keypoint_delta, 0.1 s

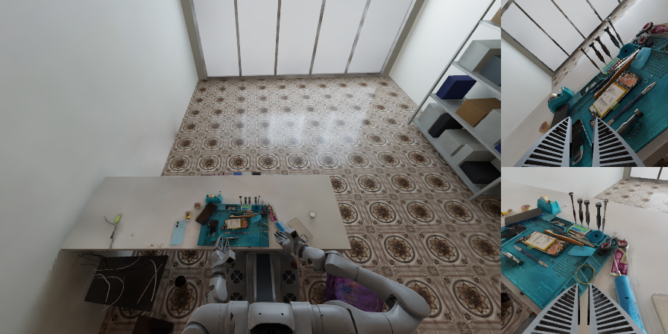R 118 1171 483, -47 62 62, 83 7 55, 12. L -195 1163 455, -4 40 92, 69 67 -26, 30. Camera 1289, -2 75 66, 100 3 0

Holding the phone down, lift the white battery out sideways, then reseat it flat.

R474485536487504481489501494 L502504506506499502493499500
